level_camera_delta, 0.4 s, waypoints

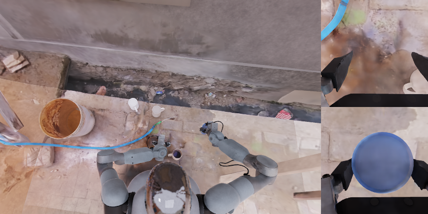R 380 1430 432, 1 87 50, 100 0 -3, 75. L 5 1475 327, 3 90 43, 99 1 -10, 91. Camera 1609, 0 92 40, 100 0 0

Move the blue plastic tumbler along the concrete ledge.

R528511638502500500458 L537520355458477498501
